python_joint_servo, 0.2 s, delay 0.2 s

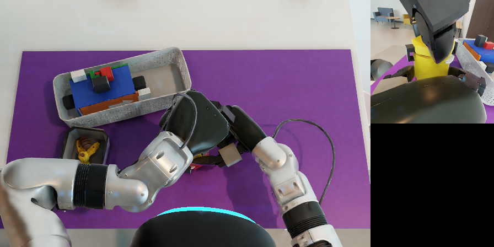R joints -20 -13 24 21 0 5 20, 289 27 71, -32 94 -14, 94 33 5, 54, tips -32 51 137, -33 114 128, -56 41 57. L joints -54 40 -80 -29 60 49 -37, 282 21 122, 22 14 -97, 67 -74 4, 55, tips 7 51 133, 7 116 137, 44 42 57. Camera 13 6 855, 37 4 -93, 8 -100 -1
right.servo_j([-0.356, -0.233, 0.411, 0.362, -0.001, 0.091, 0.343])
right.gripper.move(0.054)
right.move_thumb(-0.032, 0.051, 0.137)
right.move_index(-0.033, 0.114, 0.128)
right.move_middle(-0.056, 0.041, 0.057)
left.servo_j([-0.949, 0.702, -1.397, -0.507, 1.044, 0.852, -0.649])
left.gripper.move(0.055)
left.move_thumb(0.007, 0.051, 0.133)
left.move_index(0.007, 0.116, 0.137)
left.move_middle(0.044, 0.042, 0.057)

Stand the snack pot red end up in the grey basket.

right.servo_j([-0.353, -0.235, 0.413, 0.363, -0.001, 0.095, 0.346])
right.gripper.move(0.010)
left.servo_j([-0.948, 0.687, -1.402, -0.488, 1.036, 0.845, -0.640])
left.gripper.move(0.011)
